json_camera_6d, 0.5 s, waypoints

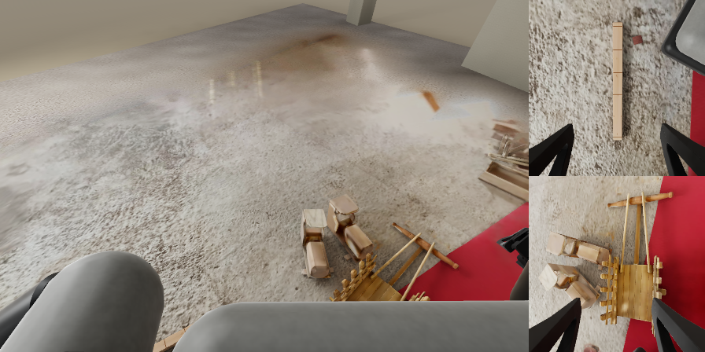R 600 183 632, 13 15 98, 62 76 -20, 56. L -343 339 706, 28 54 79, 47 64 -60, 68. Base. Camera 1181, 0 -69 -72
{"right": {"position": [0.600, 0.183, 0.632], "rotation": [0.776, -0.630, -0.005, 0.617, 0.762, -0.197], "gripper": 0.056}, "left": {"position": [-0.343, 0.339, 0.706], "rotation": [0.834, -0.547, 0.072, 0.473, 0.642, -0.603], "gripper": 0.068}, "base": [0.000, 0.000, 0.000]}

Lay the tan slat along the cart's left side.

{"right": {"position": [0.599, 0.265, 0.718], "rotation": [0.777, -0.630, -0.004, 0.617, 0.762, -0.195], "gripper": 0.058}, "left": {"position": [-0.343, 0.421, 0.792], "rotation": [0.834, -0.547, 0.072, 0.473, 0.643, -0.602], "gripper": 0.069}, "base": [0.000, 0.000, 0.000]}
